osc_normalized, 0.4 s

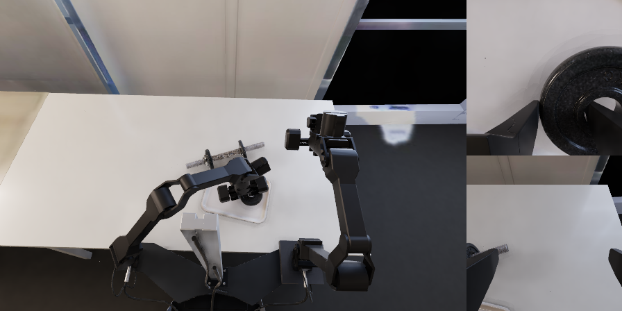R 348 -303 322, 76 0 -64, 0 -100 0, 86. L 238 -101 42, 2 -10 -99, 24 -97 10, 33. Camera -125 -49 985, 50 -1 -86, 2 -100 2

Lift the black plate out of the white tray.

[0.000, 0.000, 0.000, 0.000, 0.000, 0.000, -1.00, 0.192, -0.143, 0.141, -0.432, -0.062, 0.130, 1.00]
